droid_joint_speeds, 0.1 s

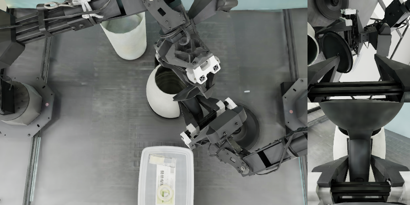R joints 31 10 33 -84 75 132, -14 -63 178, 76 60 -27, 62 -78 1, 30. L joints 11 20 -30 -35 79 -28, -14 -66 318, -50 -43 -75, -59 -48 66, 64. Camera -167 -3 804, 23 5 -97, 2 -100 -5

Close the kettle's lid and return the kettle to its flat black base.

[0.00, 0.00, 0.00, 0.00, 0.00, 0.00, 1.00, 0.04, -0.07, 0.27, 0.31, 0.00, 0.07, 0.00]
